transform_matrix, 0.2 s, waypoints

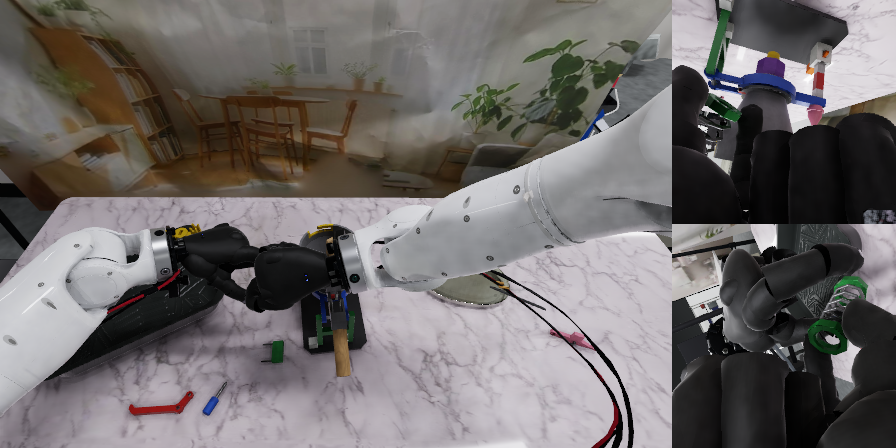R 416 95 218, 35 39 -85, 23 -92 -33, 22, tips -16 -132 185, -1 -165 193, -24 -135 99, -2 -129 88, 10 -129 84. L 441 120 175, -42 -58 -70, 80 -60 2, 33, tips -18 134 199, -4 172 191, -23 135 90, -9 132 79, 7 126 76. Camera 96 -11 705, 68 0 -73, 0 -100 1
right matrix: 0.909 0.233 0.346 0.416 0.085 -0.916 0.393 0.095 0.409 -0.327 -0.852 0.218; gripper: 0.022; thumb: -0.016 -0.132 0.185; index: -0.001 -0.165 0.193; middle: -0.024 -0.135 0.099; ring: -0.002 -0.129 0.088; little: 0.010 -0.129 0.084
left matrix: 0.431 0.800 -0.418 0.441 0.548 -0.600 -0.583 0.120 -0.717 0.022 -0.697 0.175; gripper: 0.033; thumb: -0.018 0.134 0.199; index: -0.004 0.172 0.191; middle: -0.023 0.135 0.090; ring: -0.009 0.132 0.079; little: 0.007 0.126 0.076

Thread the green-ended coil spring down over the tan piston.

right gripper: 0.010; index: -0.001 -0.166 0.193
left matrix: 0.434 0.802 -0.411 0.453 0.553 -0.597 -0.581 0.138 -0.711 0.025 -0.702 0.209; gripper: 0.038
